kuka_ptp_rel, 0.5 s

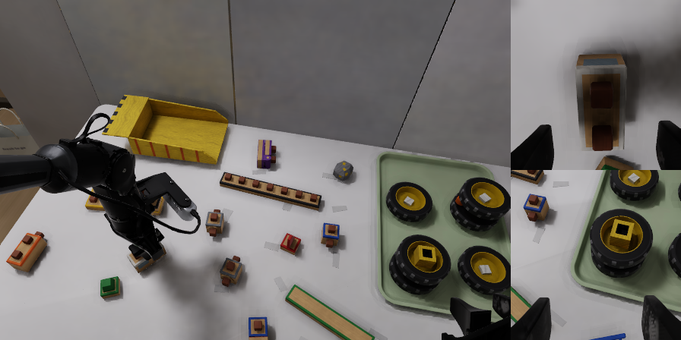R joints 23 36 -28 -7 39 8, 199 -240 221, 69 23 -69, 31 -95 -1, 50. L joints -9 95 -46 0 46 27, 257 267 68, -1 0 -100, -59 -81 0, 57. Camera -20 -9 693, 61 14 -78, 22 -97 0

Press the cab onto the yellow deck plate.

R: PTP_REL {A1 -0.01, A2 0.00, A3 -0.13, A4 0.03, A5 0.12, A6 -0.06}
L: PTP_REL {A1 0.05, A2 5.38, A3 2.89, A4 0.00, A5 -8.26, A6 0.06}
L: GRIP(57.8)
